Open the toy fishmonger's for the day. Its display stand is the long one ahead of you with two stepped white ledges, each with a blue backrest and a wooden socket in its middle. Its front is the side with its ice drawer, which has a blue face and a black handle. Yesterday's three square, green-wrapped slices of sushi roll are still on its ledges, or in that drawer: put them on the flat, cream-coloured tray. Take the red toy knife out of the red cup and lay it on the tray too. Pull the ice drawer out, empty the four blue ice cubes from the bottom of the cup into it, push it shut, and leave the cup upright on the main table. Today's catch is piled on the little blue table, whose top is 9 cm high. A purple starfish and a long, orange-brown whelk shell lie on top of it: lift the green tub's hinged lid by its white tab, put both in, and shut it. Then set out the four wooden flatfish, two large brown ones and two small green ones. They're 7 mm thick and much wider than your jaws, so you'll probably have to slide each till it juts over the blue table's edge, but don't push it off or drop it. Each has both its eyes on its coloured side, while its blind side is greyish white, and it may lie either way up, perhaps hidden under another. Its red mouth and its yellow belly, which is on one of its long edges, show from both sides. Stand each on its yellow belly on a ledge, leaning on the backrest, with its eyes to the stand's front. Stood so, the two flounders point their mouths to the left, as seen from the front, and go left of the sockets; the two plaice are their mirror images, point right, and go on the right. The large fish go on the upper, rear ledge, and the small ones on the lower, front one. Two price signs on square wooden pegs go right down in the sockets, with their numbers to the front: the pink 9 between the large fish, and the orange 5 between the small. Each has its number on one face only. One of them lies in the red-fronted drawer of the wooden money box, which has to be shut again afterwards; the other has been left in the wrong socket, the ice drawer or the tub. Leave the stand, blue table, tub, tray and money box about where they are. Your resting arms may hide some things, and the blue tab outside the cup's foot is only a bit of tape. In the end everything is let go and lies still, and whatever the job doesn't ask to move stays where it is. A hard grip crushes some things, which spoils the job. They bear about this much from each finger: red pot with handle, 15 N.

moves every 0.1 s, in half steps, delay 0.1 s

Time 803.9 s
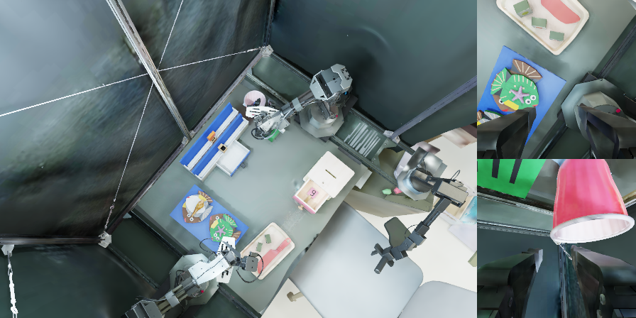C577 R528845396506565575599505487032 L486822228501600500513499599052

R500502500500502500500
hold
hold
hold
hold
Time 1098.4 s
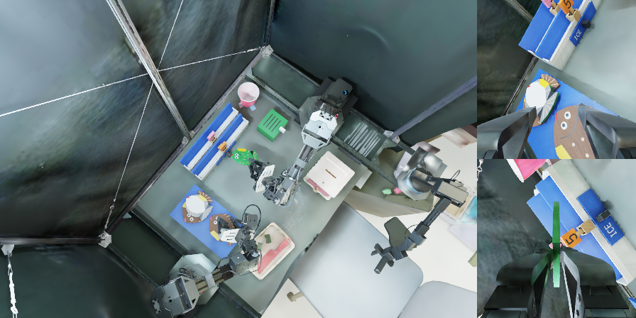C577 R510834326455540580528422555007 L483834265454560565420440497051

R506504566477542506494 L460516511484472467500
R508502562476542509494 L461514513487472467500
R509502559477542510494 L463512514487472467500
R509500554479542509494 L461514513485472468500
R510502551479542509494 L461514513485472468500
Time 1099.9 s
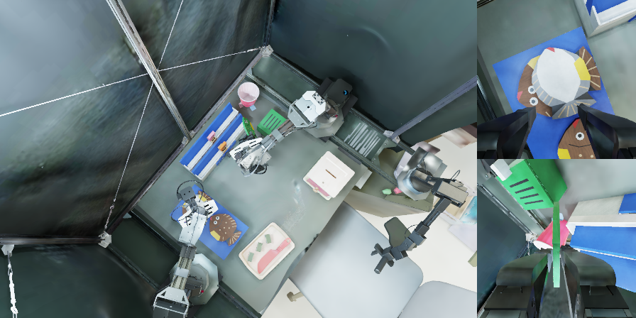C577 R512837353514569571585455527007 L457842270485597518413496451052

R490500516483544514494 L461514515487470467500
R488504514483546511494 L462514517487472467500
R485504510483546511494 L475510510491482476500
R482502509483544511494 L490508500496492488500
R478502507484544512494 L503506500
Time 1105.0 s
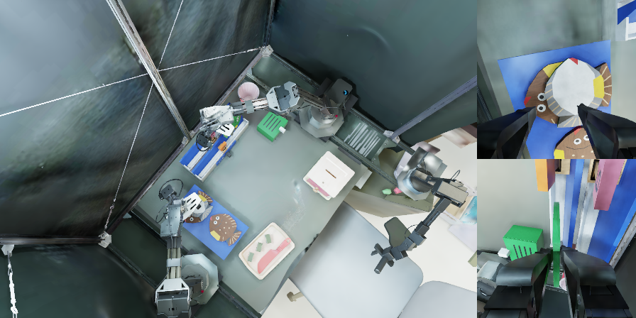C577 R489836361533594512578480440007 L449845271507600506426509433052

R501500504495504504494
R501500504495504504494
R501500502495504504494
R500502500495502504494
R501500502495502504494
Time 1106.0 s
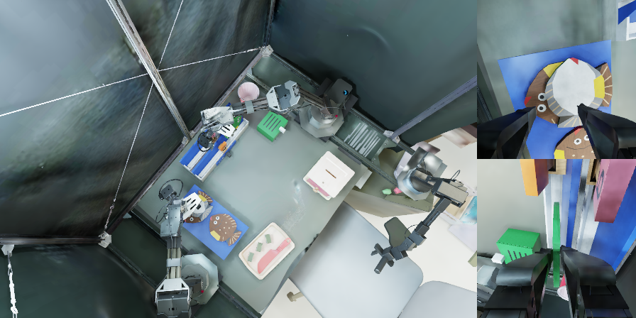C577 R490843362534593512577480440007 L449845271507600506426509433052

R499502498495504504494
R500504500495504504494
R500504500495504504494
R500500500
R499502498
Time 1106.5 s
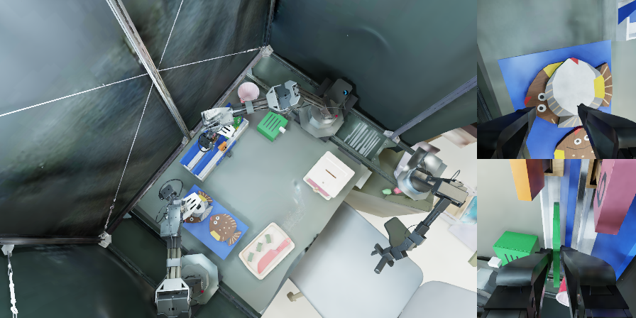C577 R490846362534593512577480440007 L449845271507600506426509433052

R499504498496504501494
R499506498
R499508498
R500514500
R500516500
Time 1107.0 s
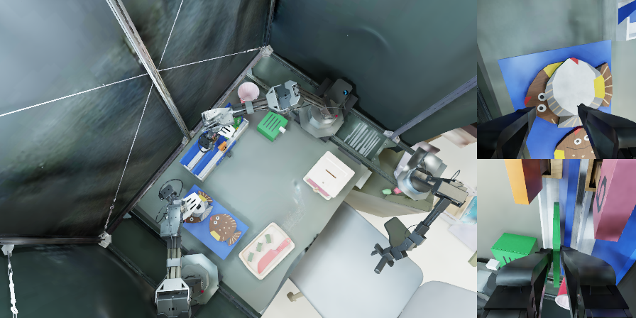C577 R490847362533594512577480440007 L449845271507600506426509433052

R500518500
R498514501
R500500500500500500494
hold
hold
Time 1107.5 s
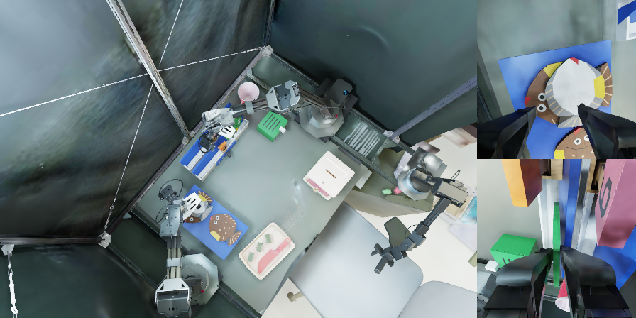C577 R490848362533594512578480440007 L449845271507600506426509433052

hold
hold
L500512503
L498526504
L497536502
L497540502
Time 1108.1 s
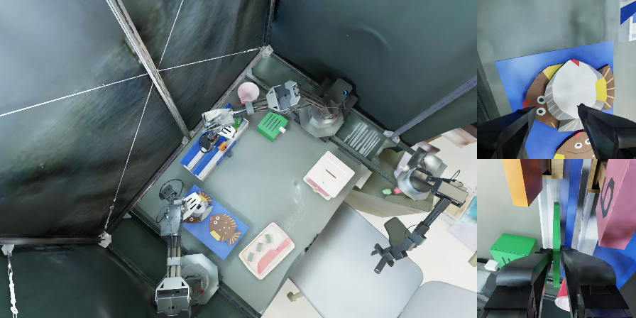C577 R490848362533593512578480440007 L449848271507600506426509433052

L498538501500498500500
L497538500
L497528500
L498520497
L511514507
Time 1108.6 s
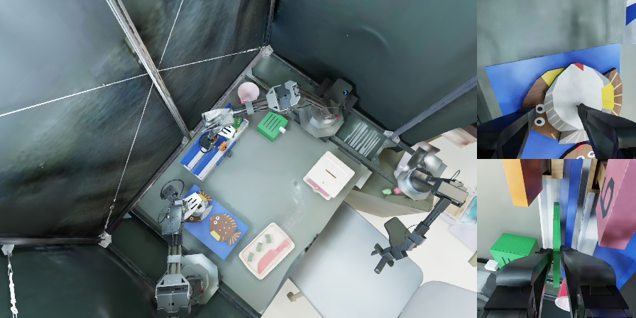C577 R490848362533593512578480440007 L449852272507599508426511433051

L525508519
L531504526
L538498529
L539496527497506500500
L537498524
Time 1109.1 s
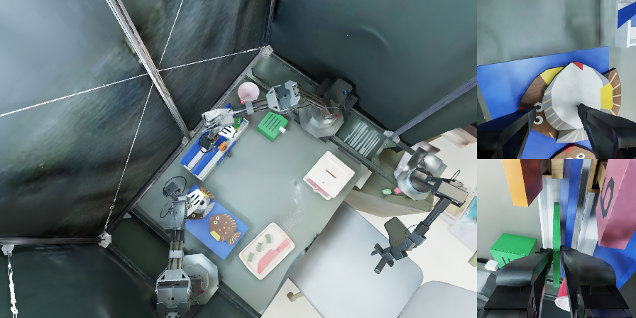C577 R490848362533593512578480440007 L452852276506600507428509431051

L533500522
L524502517
L521500514
L523498513
L525496516
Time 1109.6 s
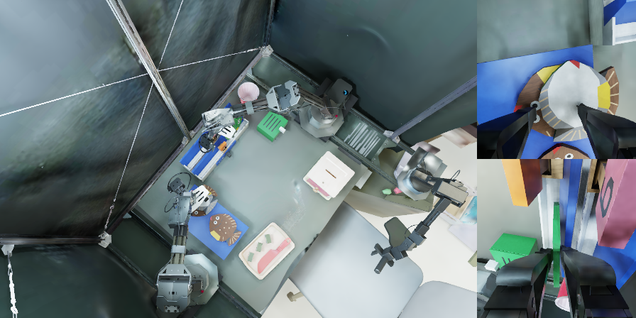C577 R490848362533594512578480440007 L456852279506600506427509432051

L525496516
L525496516
L519498511
L513498507
L512496506
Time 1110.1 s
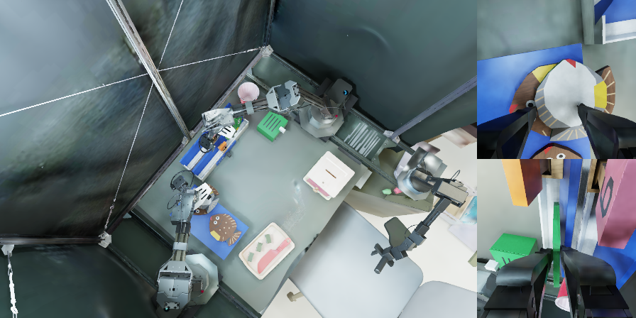C577 R490848362533594512578480440007 L459852281506600506427509432052

L512494506
L511494507
L500500500500500500500
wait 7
R500502500500502500514 L499470498
L496442498503500500500
R500502500500502500511 L509448473503496500500
L524466453503494500500
L529488444500494500500
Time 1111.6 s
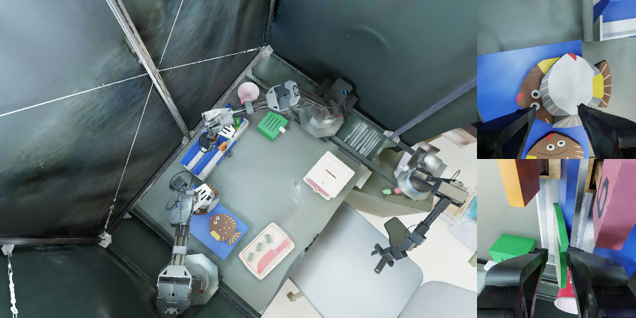C577 R490849363533594512577480440019 L459846278506600506428508431052

R498474497 L535498434500494500500
R492448496 L534502427500492500500
R486436496 L534502433501494502500
R503432488497496505500 L534502433501494502500
R524426481493492508500 L534504430500492500500
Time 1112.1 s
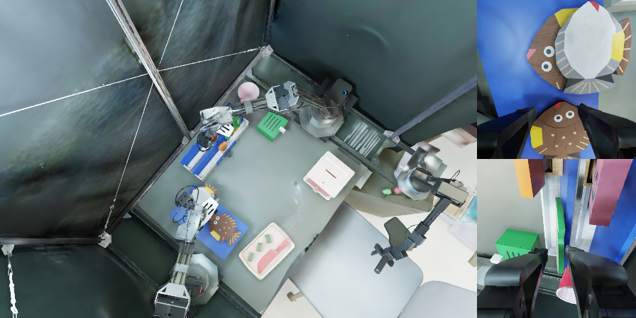C577 R489842362535593512577479440019 L467846264506600506433508427052

R531424478492488509500 L534506433498492501500
R538440465487482513510 L532506431498492501500
R541466452485478517510 L533506426498494501500
R539478449484478518506 L528506429498494501500
R534490437480474520505 L518502458
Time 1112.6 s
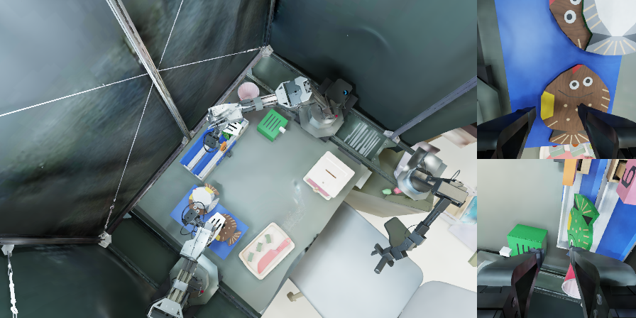C577 R495833358527596507583481448029 L475847249506600507438509422052

R533498428479470525500 L509496485501500502500
R527506415475468527506 L502496499
R523508410475468527505
R522510409475470527506
R519510408475472527500
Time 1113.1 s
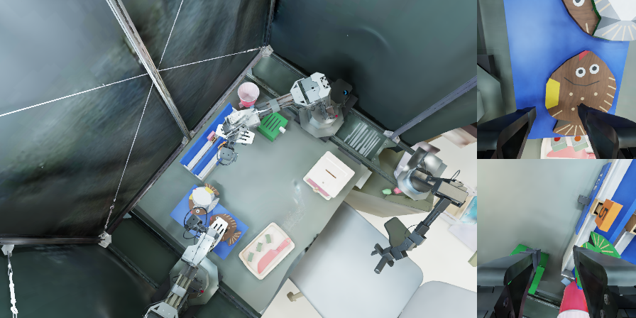C577 R501836343510599496595489470037 L477847246505600508439509421052

R514504433482480519500
R514504433484480518500
R513504429480480520500
R514502433484482518500
R517502428482482519507
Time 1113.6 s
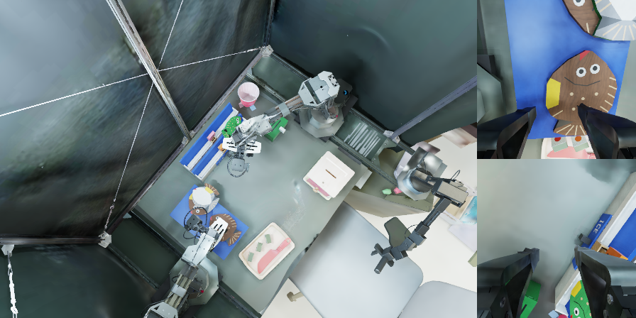C577 R503839328496598483599501485040 L476847246505600507439509421052

R518500420479478522507
R516500429482482519500
R519498427482482519500
R521498423480482523500
R520496428482484519500
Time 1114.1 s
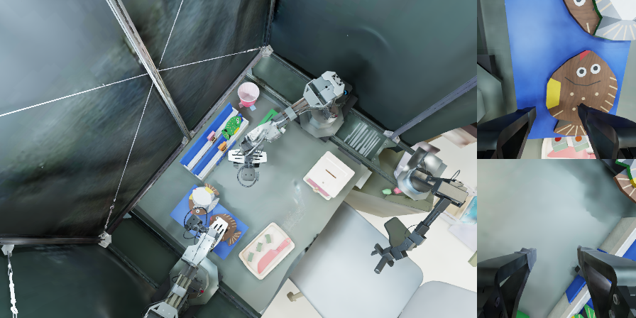C577 R505841315486594470599514498046 L476847246505600507439509421052

R525496425480482520507
R524494420479482522507
R521494430482486519500
R526492426480484520505
R529492421479484525500
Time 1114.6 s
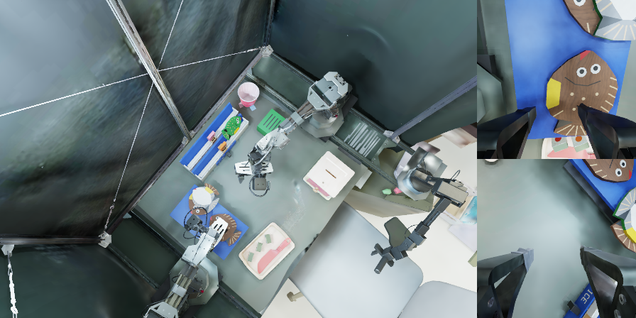C577 R509842300477587456595529507054 L476847246505600507439509421052

R525492432482488522500
R529492426480488523500
R531494422478486527500
R527494438483488521500
R530500438485488522500
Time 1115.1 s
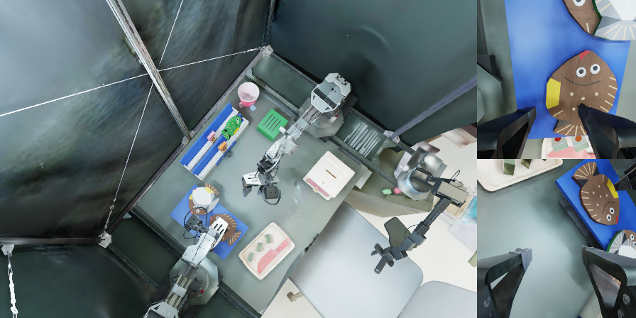C577 R513842286467575443587547512057 L476847246505600507439509421052

R530504435483488526500
R537506430483486534500
R541506432484486535500
R539502439486488537500
R536500446486490537500
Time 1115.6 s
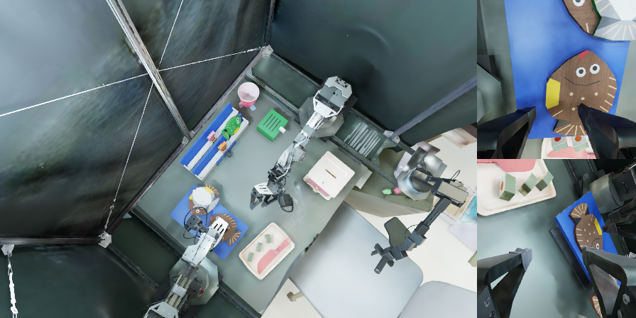C577 R519842273457559432571569514057 L476847246505600507439509421052

R533494451485490540500
R530488454483490544500
R526490465483498544500
R520492474482502542500
R511498489485508540500
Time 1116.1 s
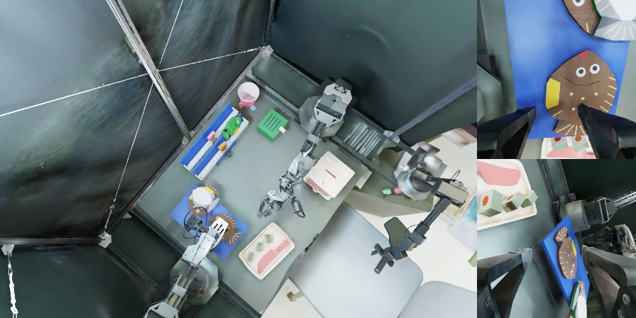C577 R523840264444535425545589508057 L476847246505600507439509421052

R503502500487514538500
R488510514490518539500
R477514523493522536500
R470518524497520528500
R465514520496518521500
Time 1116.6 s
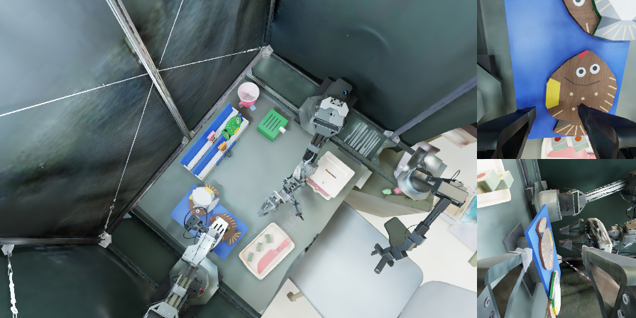C577 R519841267428511431517599498057 L476847246505600507439509421052

R462514520496516518500
R459508519496518518500
R456512519497516515500
R464516513499514511500
R467518510499510508500
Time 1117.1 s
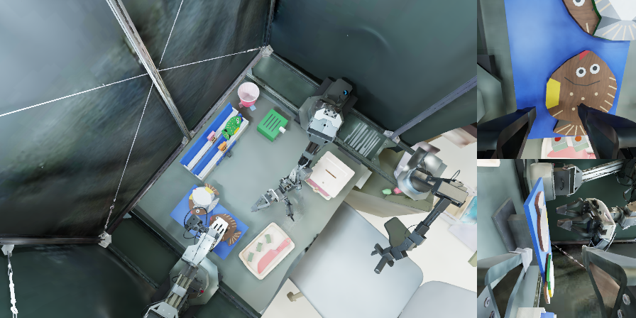C577 R511846272419502441504600498057 L476847246505600507439509421052

R474512505498508507500
R480508503499506506500
R486506501498504504500
R487502500498504504500
R489502499498504504500
